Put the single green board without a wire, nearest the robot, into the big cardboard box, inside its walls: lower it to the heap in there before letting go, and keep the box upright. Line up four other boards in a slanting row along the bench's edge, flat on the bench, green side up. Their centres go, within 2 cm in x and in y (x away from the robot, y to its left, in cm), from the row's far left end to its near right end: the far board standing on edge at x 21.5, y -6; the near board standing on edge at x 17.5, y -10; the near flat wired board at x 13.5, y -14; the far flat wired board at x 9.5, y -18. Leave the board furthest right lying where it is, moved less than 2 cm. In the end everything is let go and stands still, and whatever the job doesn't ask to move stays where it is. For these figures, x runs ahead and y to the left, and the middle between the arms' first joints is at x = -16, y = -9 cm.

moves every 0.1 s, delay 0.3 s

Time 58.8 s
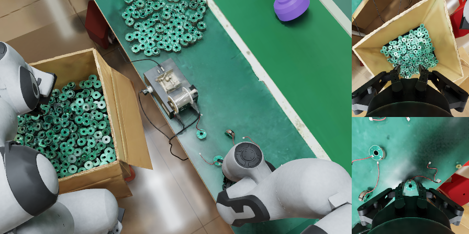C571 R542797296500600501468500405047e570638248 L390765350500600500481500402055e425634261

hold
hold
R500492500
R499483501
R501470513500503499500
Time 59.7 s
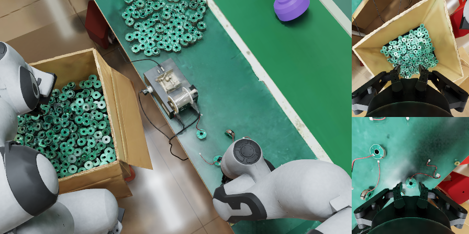C571 R541793299500600499464499407050e571637245 L390765350500600500481500402055e425634261

R511473539500515499500
R510478540499517499500
R510480540499517499500
R508486539499514499500
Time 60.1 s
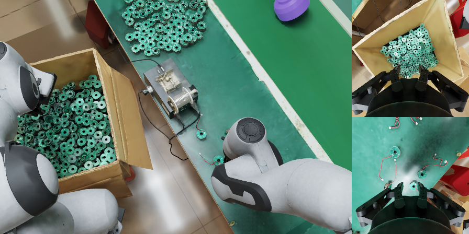C571 R542783311499600501453501412044e573635240 L390765350500600500481500402055e425634261

R507493535498511499500
R506498530498508499500
R506501525498506499500
R506502521498505498500
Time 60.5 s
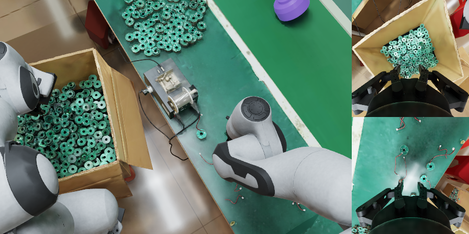C571 R544777323499600502441501419044e574636242 L390765350500600500481500402055e425634261

R505502513498503498500
R505504509499502498500
R505506506
R506508505
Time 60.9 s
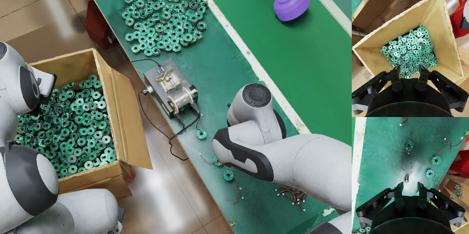C571 R544777330498600501437500422044e574637247 L390765350500600500481500402055e425634261

R506508506
R505509507
R505508507
R504506507
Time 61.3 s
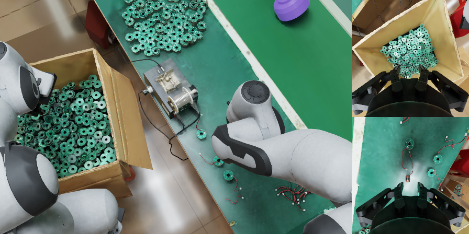C571 R544779331499600500437499423044e573638250 L390765350500600500481500402055e425634261

R504504506
R504502506
R505500506
R505500505
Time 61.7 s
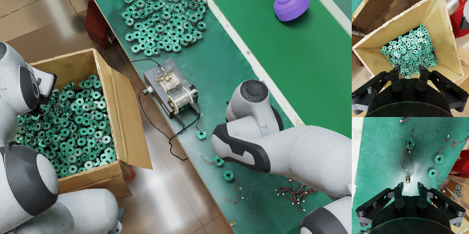C571 R544781331499600498437498423044e573639252 L390765350500600500481500402055e425634261

R505500505
R504500504
R502500502
hold
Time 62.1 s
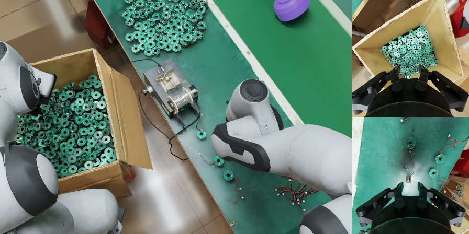C571 R545781332499600499437499423044e573639252 L390765350500600500481500402055e425634261

hold
hold
hold
R500512501
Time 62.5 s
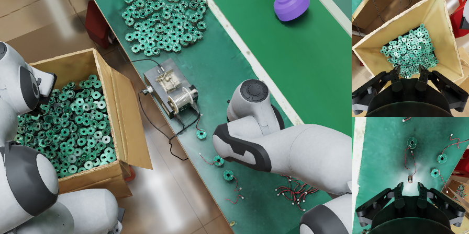C571 R546781333500600500436500423044e573639253 L390765350500600500481500402055e425634261

R500523504
R500528503
R500529503
R499523503
R498516504
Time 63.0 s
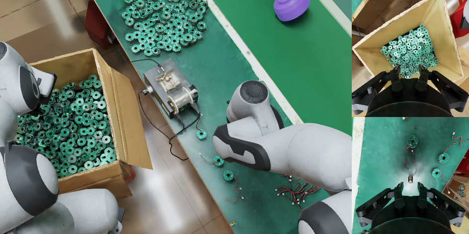C571 R546785333500600501436501423044e572640255 L390765350500600500481500402055e425634261

R498510503
R498506502
R499503501
R499502500
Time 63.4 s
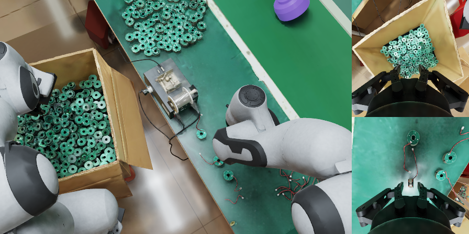C571 R546791333500600500436500423044e572643261 L390765350500600500481500402055e425634261

R499501500500500500482
R499501500500500500482
R499500500500500500486
R499500500500500500495
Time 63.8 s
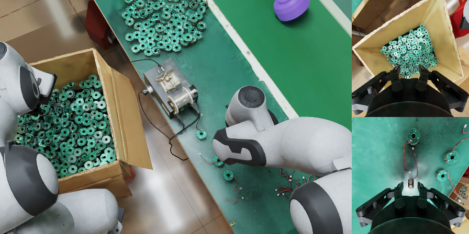C571 R546792333500600500436500423040e571644262 L390765350500600500481500402055e425634261

hold
hold
hold
hold
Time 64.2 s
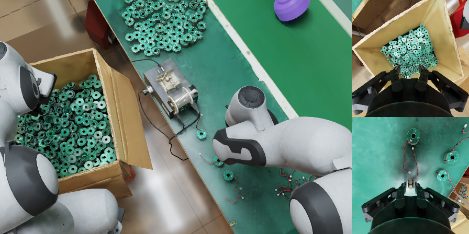C571 R546792333500600500436500423026e571644262 L390765350500600500481500402055e425634261

hold
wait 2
R500500500500500500474
R500500500500500500474
R500500500500500500478
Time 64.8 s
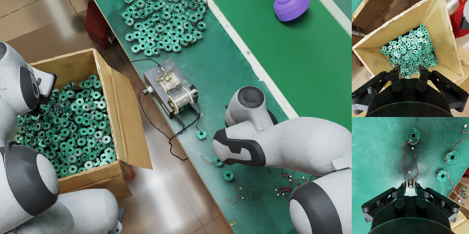C571 R546792333500600500436500423026e571644262 L390765350500600500481500402055e425634261

R500500500500500500482
R500500500500500500482
R500500500500500500482
hold
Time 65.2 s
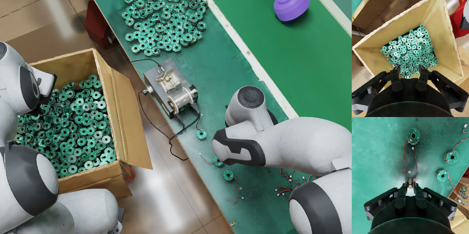C571 R546792333500600500436500423018e571644262 L390765350500600500481500402055e425634261

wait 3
R496494500494498503490
R491487500488495506490
R486481498483492509490
R483478498480490512490
R488483498485491510490
R492489498490494507490
R496496497494495504490
